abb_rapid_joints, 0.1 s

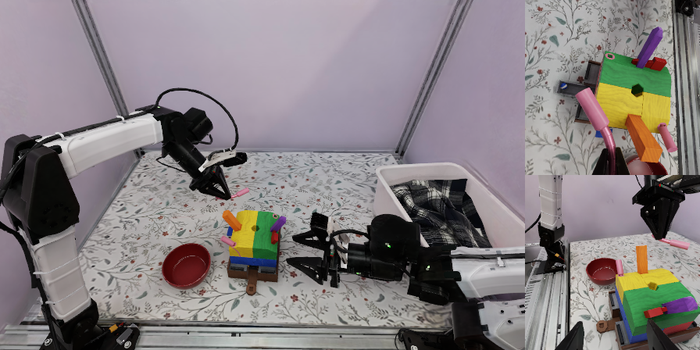R joints 66 66 24 29 -6 -3, 126 -53 194, 29 93 -21, 96 -29 3, 54. L joints -29 107 98 -69 38 46, 288 115 195, -16 -61 -78, -96 -7 26, 8. Camera -172 9 649, 77 2 -64, 2 -100 -1
T_ROB_R: MoveAbsJ [66.3,65.8,23.7,29.1,-6.5,-2.5], vmax, fine, tool0;
T_ROB_R: g_MoveTo 54.2;
T_ROB_L: MoveAbsJ [-29.2,107.4,98.3,-69.3,37.9,46.2], vmax, fine, tool0;
T_ROB_L: g_MoveTo 7.5;

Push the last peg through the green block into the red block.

T_ROB_R: MoveAbsJ [65.5,65.1,25.6,26.9,-8.7,-12.6], vmax, fine, tool0;
T_ROB_R: g_MoveTo 55.3;
T_ROB_L: MoveAbsJ [-34.3,102.4,97.3,-72.5,44.4,47.2], vmax, fine, tool0;
T_ROB_L: g_MoveTo 0.0;
